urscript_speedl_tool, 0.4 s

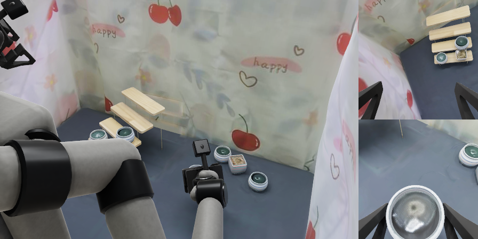R 54 690 679, -20 58 79, 97 1 24, 63. L -400 326 762, 34 65 68, 61 39 -69, 89. Camera 818, 0 58 81, 100 0 0

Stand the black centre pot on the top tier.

speedl(in_tool([0.264, -0.031, 0.101, -0.14, 0.01, 0.10]), a=5) # right
rq_move(193) # right
speedl(in_tool([0.000, 0.000, 0.000, 0.00, 0.00, 0.00]), a=5) # left
rq_move(1) # left
